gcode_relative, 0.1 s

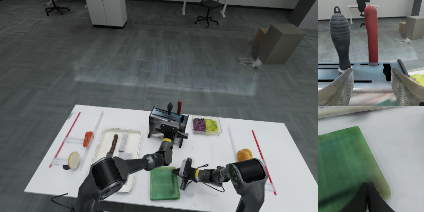R 241 -71 36, 26 78 -56, 95 -30 1, 0. L 422 -50 245, 96 -26 -8, -25 -97 5, 45. Camera -57 24 897, 66 2 -75, 6 -100 3

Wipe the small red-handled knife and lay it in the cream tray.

T1 G91 G1 X0.0 Y0.0 Z0.0 A0.0 B-0.3 C0.2 S0.0
T2 G91 G1 X0.1 Y0.0 Z-0.5 A0.1 B0.2 C-0.1 S46.5
